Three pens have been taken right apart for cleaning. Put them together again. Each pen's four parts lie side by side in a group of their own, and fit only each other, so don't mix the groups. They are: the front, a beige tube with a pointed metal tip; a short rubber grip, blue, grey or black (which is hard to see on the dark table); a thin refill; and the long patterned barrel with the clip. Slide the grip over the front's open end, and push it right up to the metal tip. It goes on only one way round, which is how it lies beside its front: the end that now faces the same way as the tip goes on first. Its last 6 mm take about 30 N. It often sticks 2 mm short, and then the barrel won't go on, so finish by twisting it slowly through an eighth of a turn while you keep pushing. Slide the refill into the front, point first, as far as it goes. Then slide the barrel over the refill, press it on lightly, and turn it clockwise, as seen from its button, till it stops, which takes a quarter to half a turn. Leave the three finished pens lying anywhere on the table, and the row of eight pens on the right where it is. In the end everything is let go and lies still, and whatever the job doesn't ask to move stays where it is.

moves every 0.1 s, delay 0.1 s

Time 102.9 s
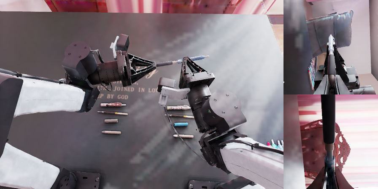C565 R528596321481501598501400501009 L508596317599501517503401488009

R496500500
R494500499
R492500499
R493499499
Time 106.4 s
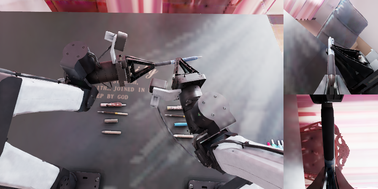C565 R523596320481500598501400501009 L507596317599501516513439422009

R494500499 L503501500538500506492
R494500499 L504501500538500506492
R495500499 L504501500537500506492
R495500499 L504501500537500506492
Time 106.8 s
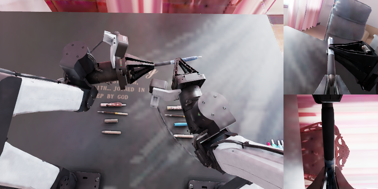C565 R523596320481501598500400501009 L506596317599501516516470406009

R495500499 L504501500537500506492
R495500499 L504501500538500506492
R495500499 L504501500539500506492
R496500499 L504501500540500506492
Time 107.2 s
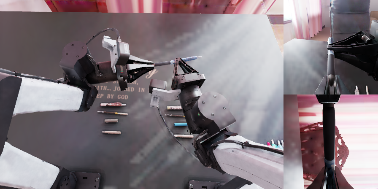C565 R523596320480501598499400500009 L506596317599501516516502401009

R496500499 L505500500541500506492
R496500499 L505501500542500507492
R496499499 L504500500542500507492
R496500499 L504500500533500505492
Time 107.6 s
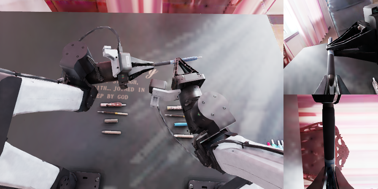C565 R523596320480501598499400500009 L506596317599501516515530406009

R496500499 L505500500523500504492
R496500499 L504500500515500502492
R496499499 L505500500510500501492
R496500499 L505500500508500501492
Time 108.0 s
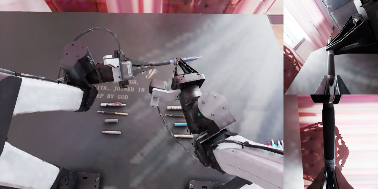C565 R523596320480501598499400500009 L506596317599501516513551415009

R496500499 L505500500507500501492
R496500499 L505500500507500501492
R496500499 L505500500506500501492
R496500499 L505500500506500501492
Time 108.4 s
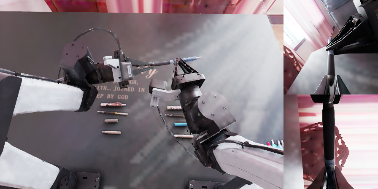C565 R523596320480501598499400500009 L506596317599501516513552415009

R496500499 L505500500506500501492
R496500499 L505500500506500501492
R496499499 L505500500506500501492
R496500499 L505500500506500501492
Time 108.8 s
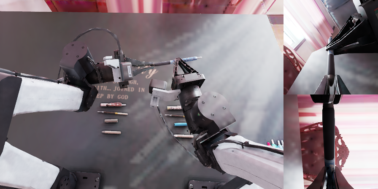C565 R523596320480501598499400501009 L506596317599501516513552416009

R496499499500499502491 L505500500519500503492
R496499500 L505500500532500505492
R496499500 L505500500543500507492
R497499500 L505500500550500508492
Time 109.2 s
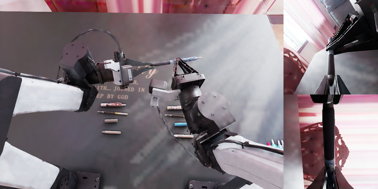C565 R523596320480501598499400501009 L506596317599501516512562423009

R497499500 L505500500553500508492
R497499500 L505500500555500508492
R497499500 L505500500555500509492
R497499500 L505500500556500509492
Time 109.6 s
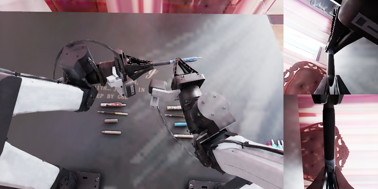C565 R522596320480501598499400501009 L506596317599501516506589456009

R497499500 L505500500556500509492
R497499500 L505500499556500509492
R497499500 L505500499556501509492
R498499500 L506500499556501509492
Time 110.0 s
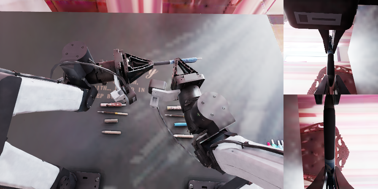C565 R522596320480501598499400501009 L506596317599501516499600501009

R498499500 L506500498542501507492
R498499500 L506500498528501505492
R498499500 L506500498517501503492
R498499500 L506500498512501502492
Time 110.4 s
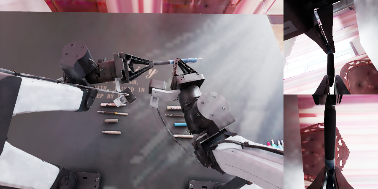C565 R522596320480501598500400501009 L506596317599501516493594534009

R498499500 L506500498509501501492
R498499500 L506500498507501501492
R498498500 L506500498507501501492
R498499500 L506500498506501501492
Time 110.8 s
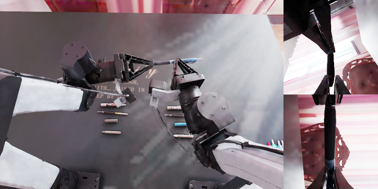C565 R522596320480501598500400501009 L506596317599501517493592537009

R498499500 L506501498506501501492
R498499500 L506500498506501501492
R498499500 L506501498506501501492
R498499500 L506501498505501501492
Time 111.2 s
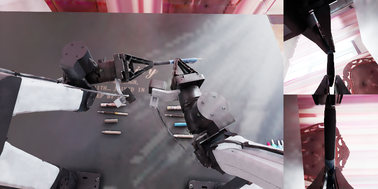C565 R522596320480501598500400501009 L506596317599501517493592538009

R498499500 L506501498505501501492
R505499502500504501491 L506501498503501501514
R512499503500507501491 L506501498502501500514
R512500503500507501491 L506501498501501500511
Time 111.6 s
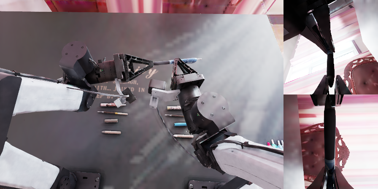C565 R519596319475500597500400500009 L506596317599501516493591540016

R531502508499516501491 L503501500
R543503511499520501491 L496500501
R551503513499522501491 L491500501
R555505516496522499491 L489501499495498501500
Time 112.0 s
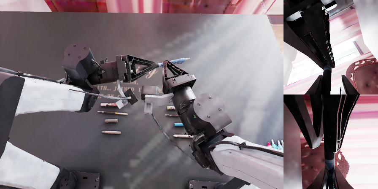C565 R514595318466500594500400500009 L508596316599501515493591542022

R557507517493522497491 L488502497491497501500
R554511520486521494491 L487504493483495502500
R551515524481521491491 L486505492477494503500
R548523526476521488491 L485507491472492504500
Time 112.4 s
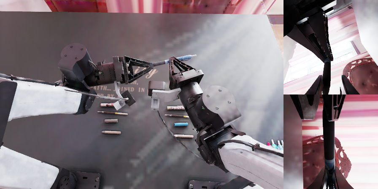C565 R519594321467505594498400505009 L505597315599503517491593537022

R548533525472521485491 L485511491469491504500
R548542524469520484491 L485516490466490505500
R549544522469520482491 L484519490465489506500
R549545522468520482491 L484520489465488507500
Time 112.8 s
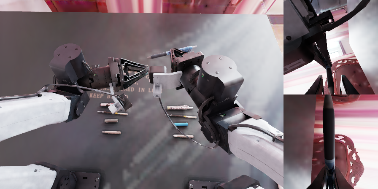C565 R520594327467522592492403521009 L502596312597509522487597519022

R549546520468519481491 L483521488465488507500
R550545519469519481491 L483523486465488508500
R550544517469518481491 L483525485465488508500
R550544516469518481491 L483524484465487509500
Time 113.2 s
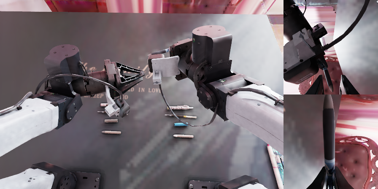C565 R520601335471551581482414547009 L499599309593523528479597490022

R550542515470517480491 L482522484466487509500
R551542514470517480491 L483519484468486510500
R552542512469516480491 L483516485469486510500
R552542510469516480491 L483515484470486510500
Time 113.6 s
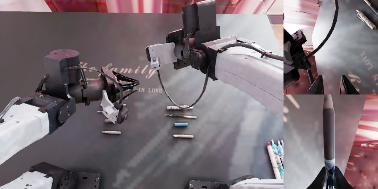C565 R520608343476571566477430567009 L494605305587539530473589462022

R553541508468515480491 L483515483471486511500
R552541505468514480491 L484515481471485512500
R553541503467514480491 L485514479472485512500
R554542500467513481491 L484513478473485513500
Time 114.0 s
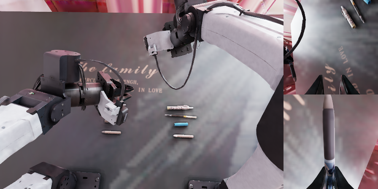C565 R520614351480586546474450582009 L490609301578555529470574440022

R554542498466513481491 L483514478474485514500
R554542495465512481491 L483513479475484515500
R554542492464512481491 L482513478476484515500
R554542486467511481491 L482513478477484516500
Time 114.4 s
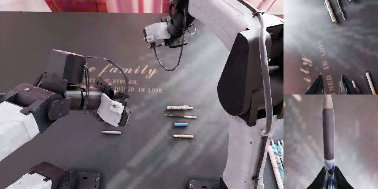C565 R520621359483595525474471592009 L487613296566571525469555422022

R555542479471510481491 L481513478478483517500
R556540473476509481491 L481513478479483518500
R555537474482508482491 L480514478480483519500
R554532479487508482491 L479515478481483521500
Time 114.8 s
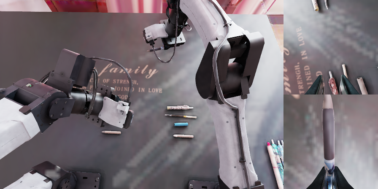C565 R520630360485598508476488596009 L483617291550584519472536411022

R553530485490507482491 L479514478482483522500
R551520493494507483491 L479513478483483523500
R551516497496507483491 L479512479485483522500
R551515495496507483491 L482508484489486517500
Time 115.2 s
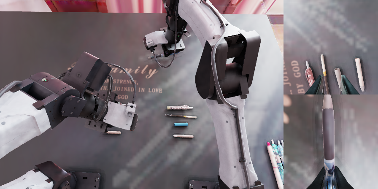C565 R520635356486599502476494597009 L479622286530595510477517404022

R551515494495507483491 L482506486491487516500
R552514493495507483491 L484505488492488515500
R551510494495506483491 L487504488493489514500
R551510494495506483491 L488503489494490512500
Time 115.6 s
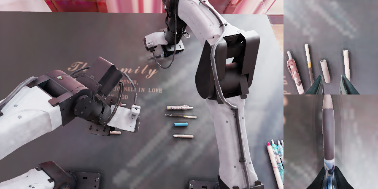C565 R520636357486599502476494597009 L476625283515599505484508402022

R551510493495506483491 L489502490495491510500
R548509493495506483491 L489502490495492509500
R539509493496504484491 L490503490495493509500
R526506495498501486491 L491503491496494508500
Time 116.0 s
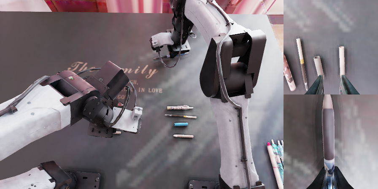C565 R527637356488599501480497598009 L474627282507600504488504401022

R517505497499500488491 L493501492497495506500
R512503499500499490491 L493499493497496504500
R508501501501499492491 L494498494497497503500
R505501502501499495491 L494498493497497503500
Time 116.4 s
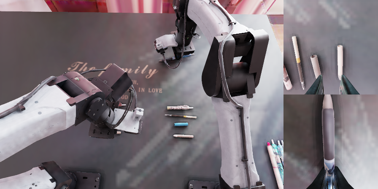C565 R532638355496600498482501598009 L474628281502600503491503400022

R504501502501499496491 L494498493497497503500
R504501502501500497491 L494498493497497503500
R504502502 L495498494497498502500
R504502501 L497498496
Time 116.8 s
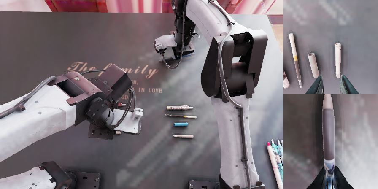C565 R532638355498600498481501598009 L473628281501600502492502400022

R504502501 L499498498
R504502501
R504502501
R504502501
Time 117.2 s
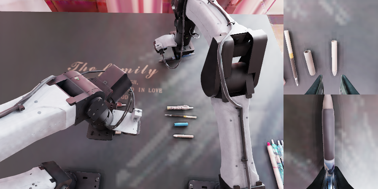C565 R532638355498600498481501598009 L472628280499600500493500400022

R504502501
R503502501
R502502501
R502501501
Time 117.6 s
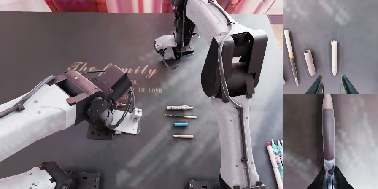C565 R532638355498600499481501598009 L472628279499600500493500400022

R502501501
R502501501
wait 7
R501501500500500499514 L501499501500500500507
R501501500500500499513 L501500501500500500507
R500501500500500500511
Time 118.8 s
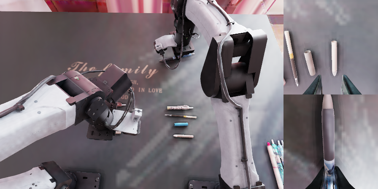C565 R534639355503600499481501598016 L472628280500600500493500400026

R491498498499500506500
R489498498499500507500
R489498498499500507500
R489489498499500507500
R490480498499500506500
R490476497501503507500 L501496498
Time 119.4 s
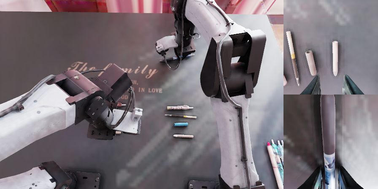C565 R535639356506600500481501598021 L472628280500600500493500400028

R490475494502506509500 L503490497500499500500
R490476489504512512500 L503498497
R489467493510517515500 L502508496
R488461497515520517500 L499510495
